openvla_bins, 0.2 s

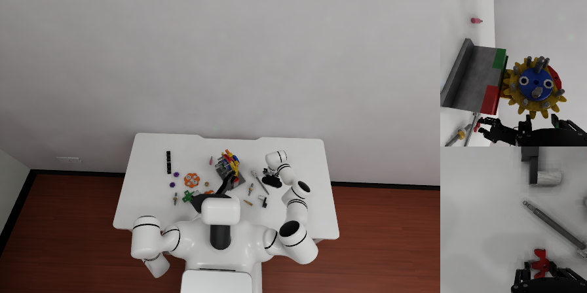R 283 163 1466, 8 35 93, -94 -29 19, 37. L 65 147 1288, 56 -68 47, -12 -62 -77, 41. Camera 1373, -2 -50 -87

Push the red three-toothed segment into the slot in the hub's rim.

127 128 129 128 129 128 120 128 128 128 128 128 128 166
